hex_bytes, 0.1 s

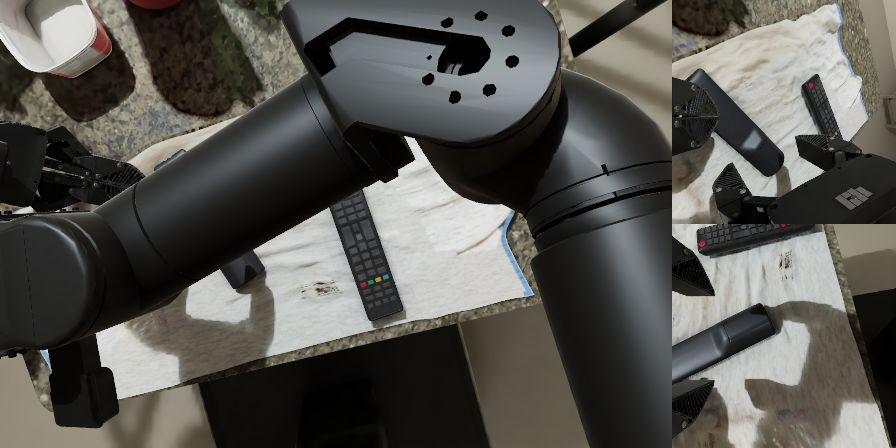R -162 646 -52, 33 94 2, -94 33 -8, 76. L -214 652 13, 74 65 -19, -25 0 -97, 3. Camera 717, 0 100 -4, 100 0 0

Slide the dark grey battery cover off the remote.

8008008008008008004EA800800800800800800FB3
